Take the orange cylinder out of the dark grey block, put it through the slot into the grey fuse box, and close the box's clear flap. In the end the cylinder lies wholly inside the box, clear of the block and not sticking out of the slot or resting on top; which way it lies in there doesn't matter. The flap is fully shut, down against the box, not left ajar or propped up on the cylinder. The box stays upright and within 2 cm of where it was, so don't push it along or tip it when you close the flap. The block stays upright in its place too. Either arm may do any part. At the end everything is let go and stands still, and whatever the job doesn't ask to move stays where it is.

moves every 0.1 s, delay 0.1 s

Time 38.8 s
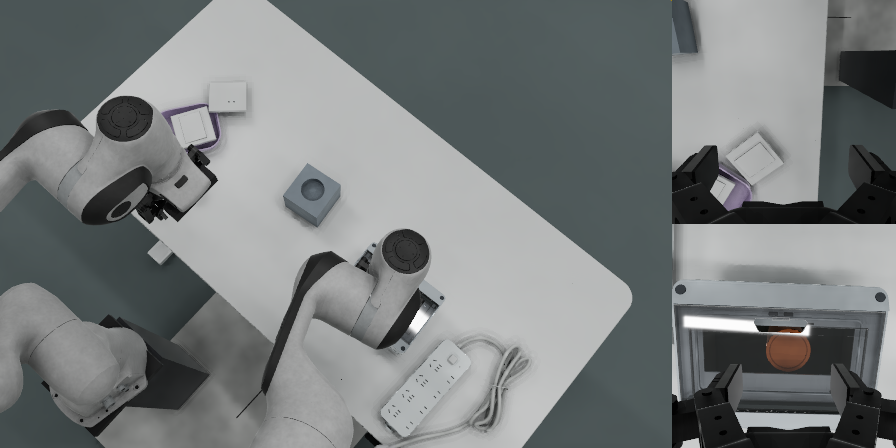C574 R520815310499600500420499560058e468713210 L429781347500600502434501425085e350722257

R489472483
R493486487
R495495490
R496499491
R496500492
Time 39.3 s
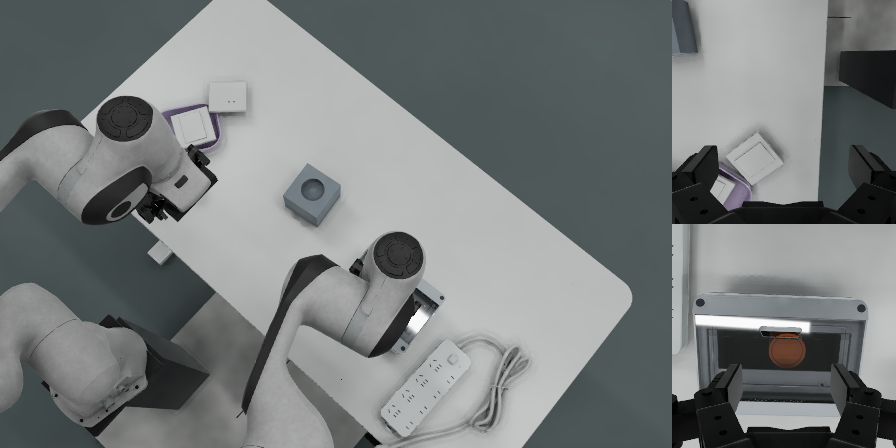C574 R518805307500600501420499560058e463713204 L429781347500600502434501425085e350722257

R496499492
R497499493
R497499494
R498498495
R498498496
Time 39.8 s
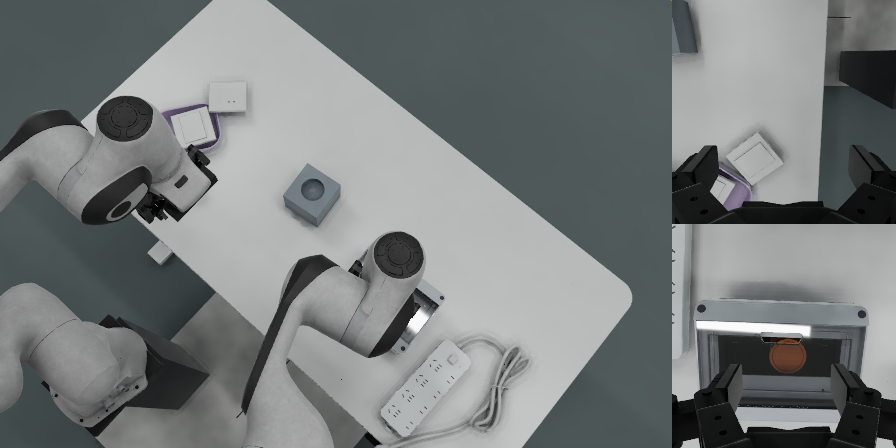C574 R517806306499600500420499560058e463713203 L429781347500600502434501425085e350722257

R499499497
R499500498
hold
hold
hold
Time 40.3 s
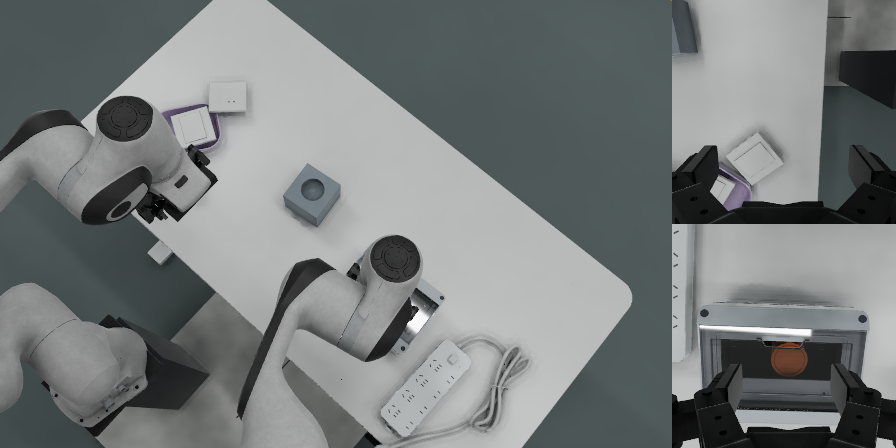C574 R517805305500600500420500560058e462713202 L429781347500600502434501425085e350722257

R501501502
R501500502
R501500502
R501500502
R501500502
R501500502
R501500502
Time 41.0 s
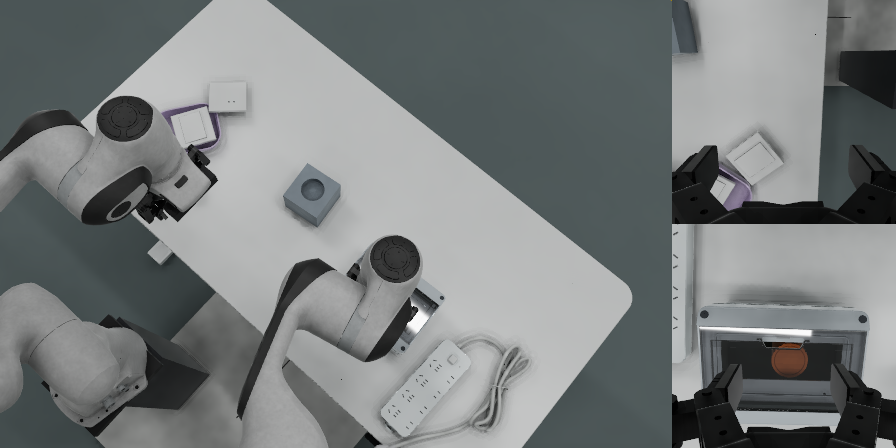C574 R517805305500600500420500560058e462713202 L429781347500600502434501425085e350722257

R501500502
R501500502
R501500502
R501500502
R501500501
